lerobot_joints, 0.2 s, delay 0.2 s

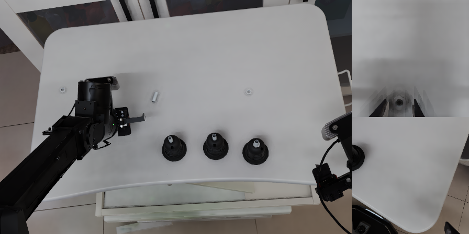R joints 31 55 52 -47 2 3, 240 -179 115, 52 25 -82, 44 -90 0, 84. L joints -6 85 55 -22 -8 -9, 360 286 16, 47 7 -88, 13 -99 -1, 26. Camera 0 11 849, 40 14 -90, 5 -99 -13
{"right_j1.pos": 30.6, "right_j2.pos": 54.6, "right_j3.pos": 51.9, "right_j4.pos": -46.6, "right_j5.pos": 1.6, "right_j6.pos": 2.8, "right_grip.pos": 96, "left_j1.pos": -6.1, "left_j2.pos": 84.7, "left_j3.pos": 54.5, "left_j4.pos": -21.8, "left_j5.pos": -8.2, "left_j6.pos": -9.2, "left_grip.pos": 29}

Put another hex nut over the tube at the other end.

{"right_j1.pos": 30.6, "right_j2.pos": 54.6, "right_j3.pos": 51.9, "right_j4.pos": -46.6, "right_j5.pos": 1.6, "right_j6.pos": 2.8, "right_grip.pos": 97, "left_j1.pos": -5.8, "left_j2.pos": 85.2, "left_j3.pos": 54.1, "left_j4.pos": -21.4, "left_j5.pos": -7.3, "left_j6.pos": -8.8, "left_grip.pos": 30}
